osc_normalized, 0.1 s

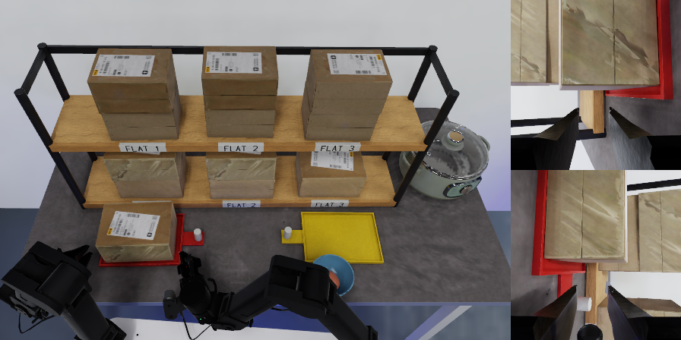R 226 160 75, 86 46 -23, 25 2 97, 29. L 238 422 75, 91 -35 -23, -25 -1 -97, 28. Camera -246 -16 1084, 61 -1 -79, 2 -100 2

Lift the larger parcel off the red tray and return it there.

[0.033, 0.018, 0.003, 0.000, 0.000, 0.000, 0.39, 0.017, -0.008, 0.002, 0.000, 0.000, 0.000, 0.38]
